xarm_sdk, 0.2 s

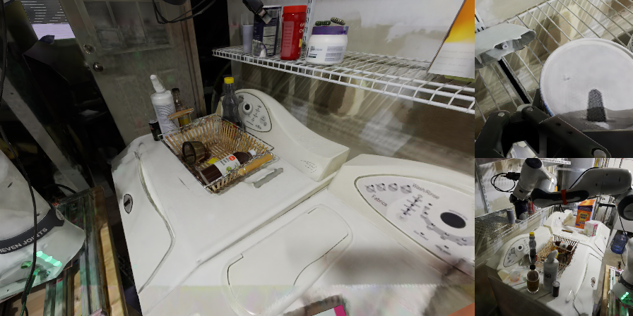R 797 26 407, 58 -39 -71, -57 -82 -1, 85. Camera 274 -544 437, 44 66 -60, 81 -58 -4
arm.set_servo_cartesian([796.9, 26.1, 406.8, -178.8, -44.6, -35.6])
arm.set_gripper_position(826)

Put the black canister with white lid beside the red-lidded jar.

arm.set_servo_cartesian([806.0, 29.2, 404.6, -177.8, -44.7, -36.0])
arm.set_gripper_position(430)
